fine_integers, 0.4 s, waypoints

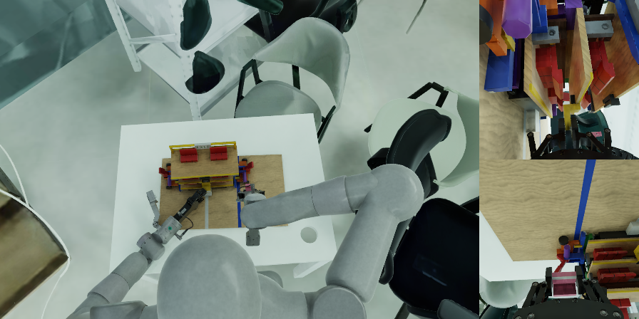R 393 -93 128, 49 0 -87, 1 100 0, 29. L 428 73 61, 70 -71 2, -3 0 100, 8. Camera 18 -35 1278, 40 -2 -92, -7 -100 -1
39268,-9316,12806,152,26292,-12,2938,42790,7321,6090,14754,5832,6333,757

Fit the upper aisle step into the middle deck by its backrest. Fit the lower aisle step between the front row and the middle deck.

39999,-6493,12505,159,26306,-2,0,42795,7322,6091,14754,5827,6330,0
